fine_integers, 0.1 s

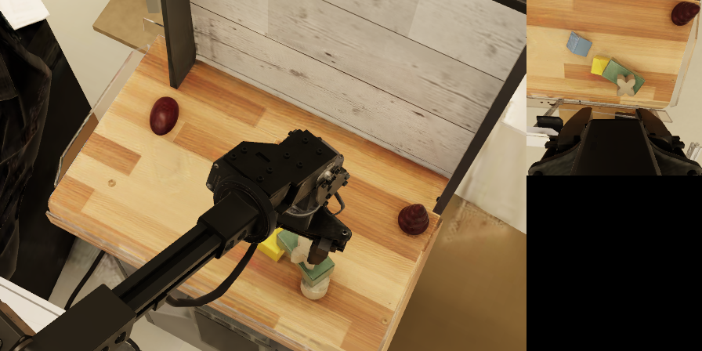R 222 -52 138, -8 1 -100, 9 -100 -2, 44. Camera 6 -139 864, 33 17 -93, 47 -88 0
22214,-5241,13788,-31187,-1482,1275,4398

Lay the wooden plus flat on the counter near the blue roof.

22814,-6479,11868,-31302,-1361,534,4335
